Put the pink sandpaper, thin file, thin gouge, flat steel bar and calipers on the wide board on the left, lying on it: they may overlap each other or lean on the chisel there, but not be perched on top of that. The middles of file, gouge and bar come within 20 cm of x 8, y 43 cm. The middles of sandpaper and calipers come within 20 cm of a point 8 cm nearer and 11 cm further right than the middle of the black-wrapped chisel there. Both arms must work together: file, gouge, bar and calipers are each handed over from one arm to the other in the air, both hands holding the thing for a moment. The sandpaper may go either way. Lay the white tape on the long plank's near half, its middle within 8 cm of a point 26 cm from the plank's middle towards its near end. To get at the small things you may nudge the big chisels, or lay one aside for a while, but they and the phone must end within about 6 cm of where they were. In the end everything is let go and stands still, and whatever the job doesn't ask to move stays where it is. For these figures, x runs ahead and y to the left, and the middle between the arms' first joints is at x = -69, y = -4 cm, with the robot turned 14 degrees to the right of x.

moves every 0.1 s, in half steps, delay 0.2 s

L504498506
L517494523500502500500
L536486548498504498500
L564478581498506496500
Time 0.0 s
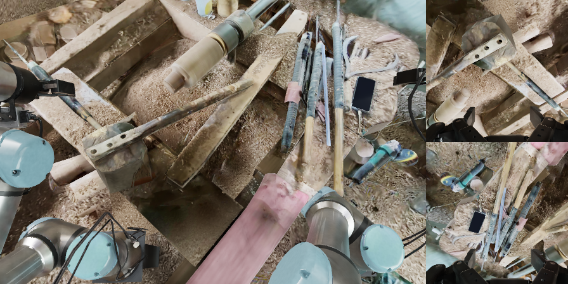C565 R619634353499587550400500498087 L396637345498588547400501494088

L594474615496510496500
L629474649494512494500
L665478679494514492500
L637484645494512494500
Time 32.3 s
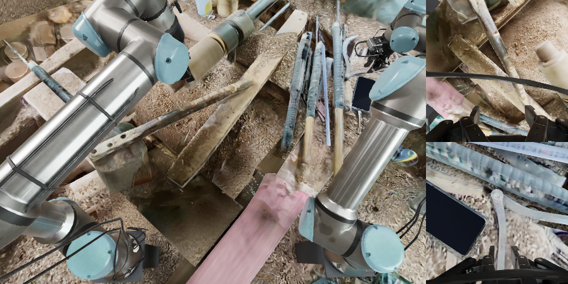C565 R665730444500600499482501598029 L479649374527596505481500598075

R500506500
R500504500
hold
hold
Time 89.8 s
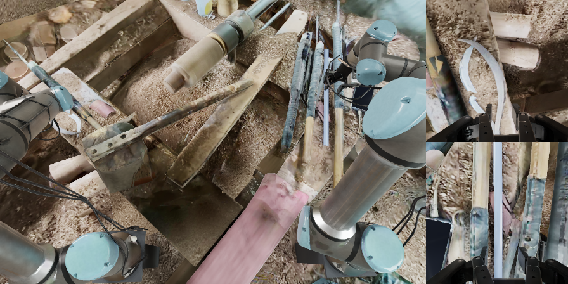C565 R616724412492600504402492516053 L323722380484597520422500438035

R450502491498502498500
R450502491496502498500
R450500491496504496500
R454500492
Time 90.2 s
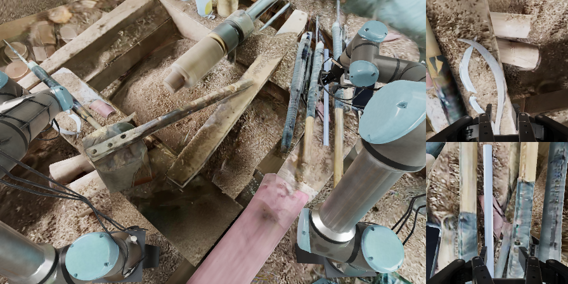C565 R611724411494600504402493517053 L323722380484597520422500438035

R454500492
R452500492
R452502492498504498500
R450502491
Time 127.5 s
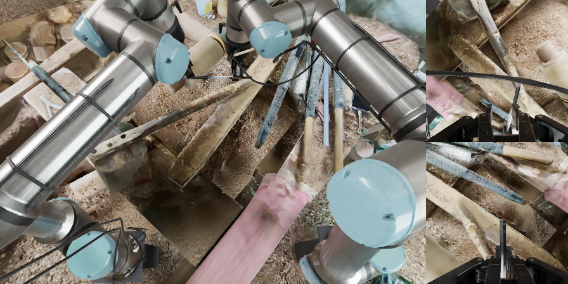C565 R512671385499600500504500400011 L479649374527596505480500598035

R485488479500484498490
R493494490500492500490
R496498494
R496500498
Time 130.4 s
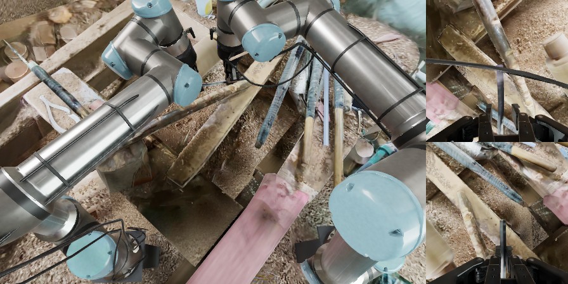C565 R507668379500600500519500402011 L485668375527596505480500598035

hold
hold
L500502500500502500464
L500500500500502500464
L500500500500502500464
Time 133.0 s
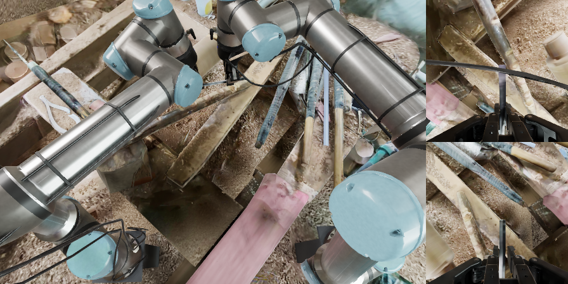C565 R508668379500600500519500402018 L485669375527596505481500598012

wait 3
R500488500
R500476500
R500464500
R500464498
R500460498
R500458498
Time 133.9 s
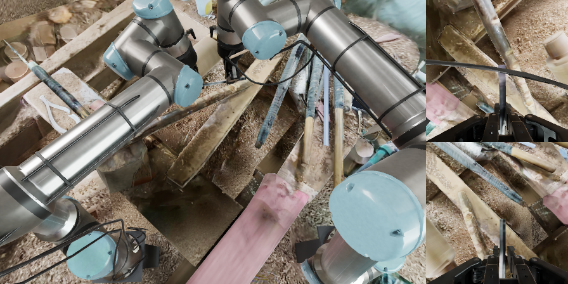C565 R507666380500600500519500402018 L485669375527596505481500598012

R500462498
R500470498
R500482498
R500490500
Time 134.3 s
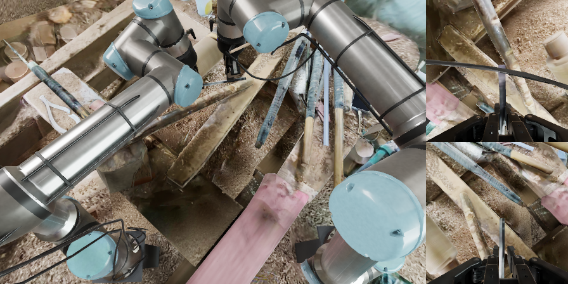C565 R507662380500600500519500402018 L485669375527596505481500598011

R500496500
hold
hold
hold
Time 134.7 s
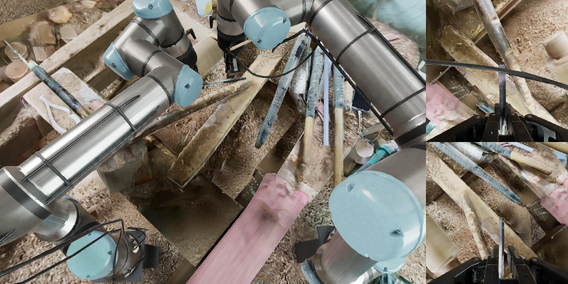C565 R507659380500600500519500402018 L485669375527596505481500598011

hold
L496502506500496500490
L483508521500488500490
L462520546498474502490
L434534575498456504490
L403550605496438506490
L371564632496420508490
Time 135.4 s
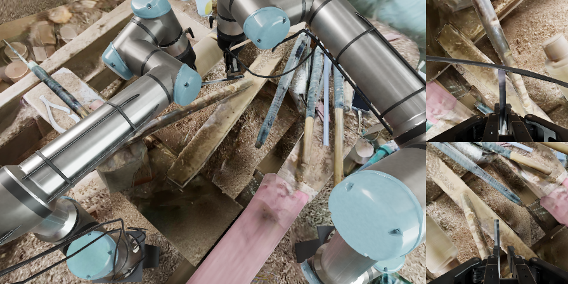C565 R508659379500600500519500402018 L483669377526596506476500597011

L336578652494402510490
L301592664494388510490
L335574630496410508490
L309582631498402508490
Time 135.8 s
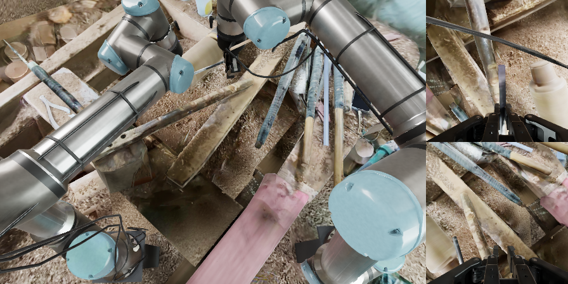C565 R508659379500600500519500402018 L472675389522597511453501588011

L281592629498394508490
L321574601498416506490
L285588603500402506490
L253598598500392506490
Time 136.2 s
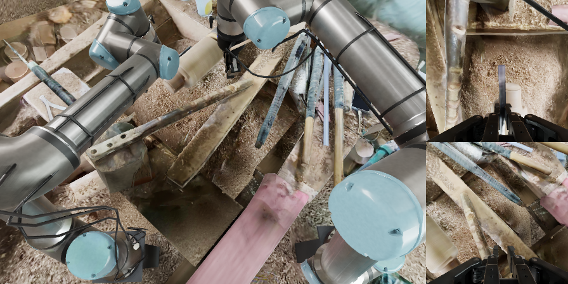C565 R508659379500600500519500402018 L446687408511598516418500557011

L298580576502412504490
L262592570502400504490
L239600559504394506490
L288582543504414504490
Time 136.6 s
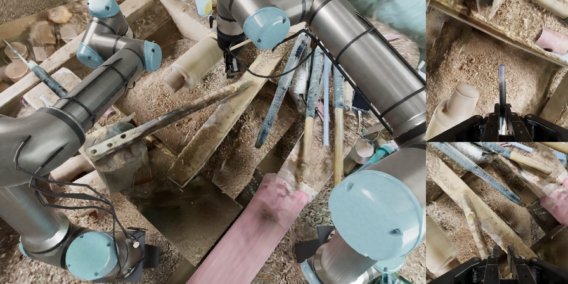C565 R507659380500600500519500402018 L420697420502598519402498520011

L262590534504406506490
L249596521506402506490
L299576512506422504490
L284582501506418504490
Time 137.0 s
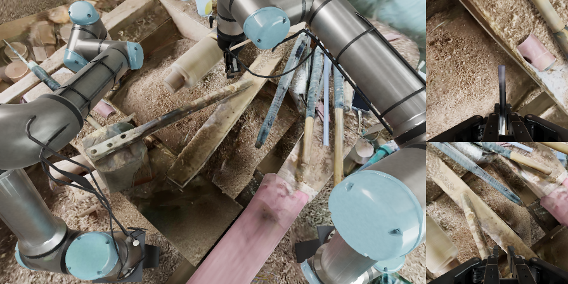C565 R507659380500600500519500402018 L392708426492598519402496480011

L282582491508418504490
L281584481508416506490
L291580475508422506490
L321568473506432506490
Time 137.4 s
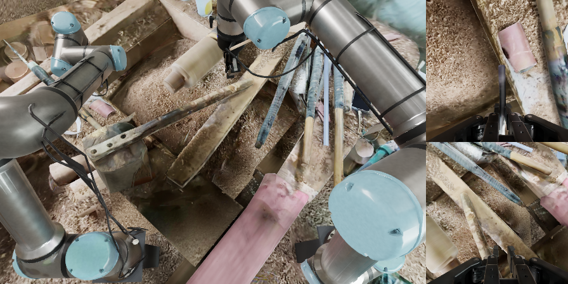C565 R507659380500600500519500402018 L366717426484597517415495448011

L367552475504450504490
L413534484504468502490
L450520489502482502490
L474512495502490500490
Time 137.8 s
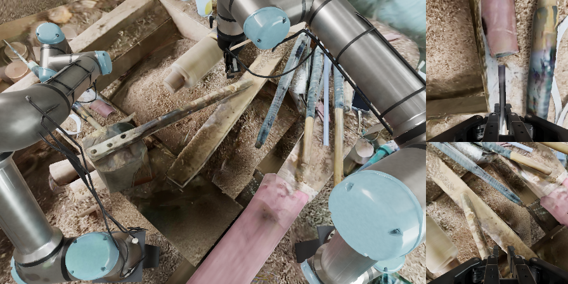C565 R507659380500600500519500402018 L344726423477596514434495425011

L488506497
L494504500
hold
hold
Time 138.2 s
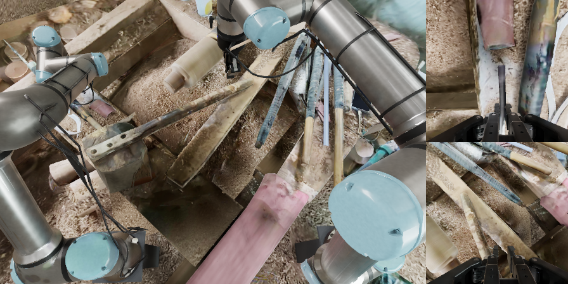C565 R507659380500600500519500402018 L340727422476596513438495422011

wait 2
L500528502
L500574502
L500598500
L500588498
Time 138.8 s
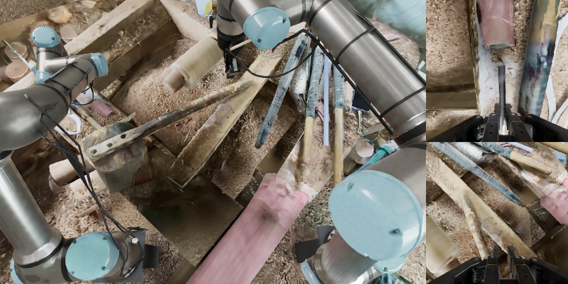C565 R507659380500600500519500402018 L339728422476596513439495421012

L500564496
L500538496
L500520498
L502510498
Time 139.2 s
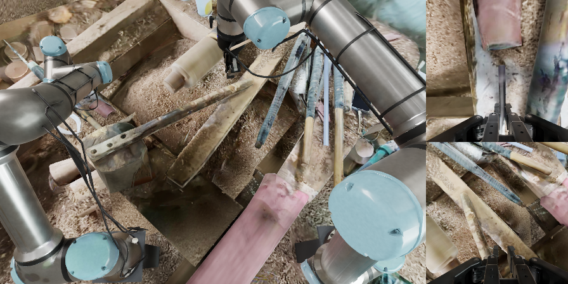C565 R507659380500600500519500402018 L339738423476596514439496421012

L502506498
hold
hold
hold
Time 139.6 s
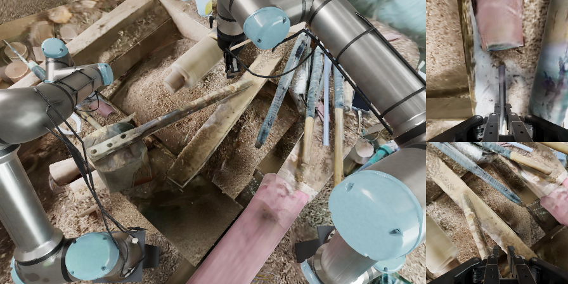C565 R508659379500600500519500402018 L339740423476596514439496421012

hold
L500500500498500500514
L500500500498500500510
L500500500500500500510
L500498500500500500510
hold
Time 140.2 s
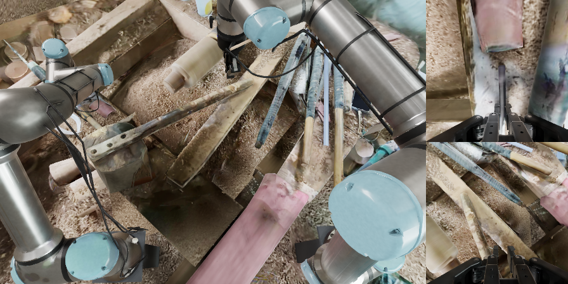C565 R508659379500600500519500402018 L339741422476596513439495421012

hold
hold
hold
hold
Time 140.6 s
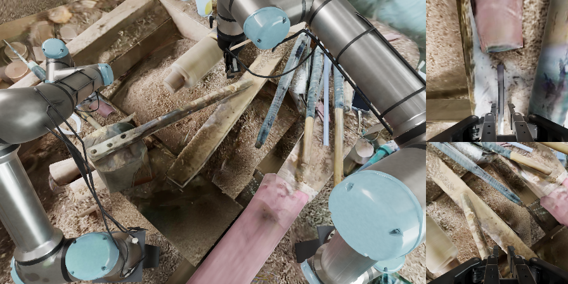C565 R508659379500600500519500402018 L339741422476596513439495421021

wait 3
L500486502
L500476502
L500464500
L500458502
L500454500
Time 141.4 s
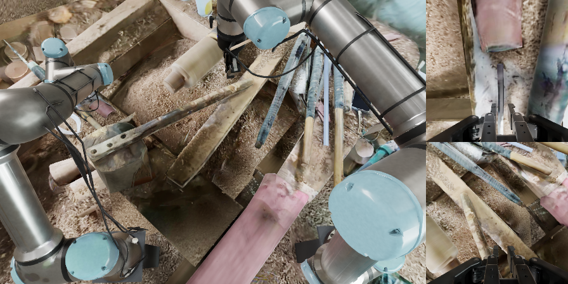C565 R508659379500600500519500402018 L339739422476596513439495421021

L500452500
L500452500
L500450500
L500450500
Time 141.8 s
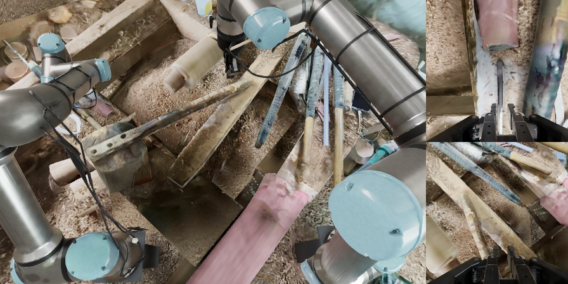C565 R508659379500600500519500402018 L339734422476596513439495421021

L500452500
L500452500
L500452500
L500454500
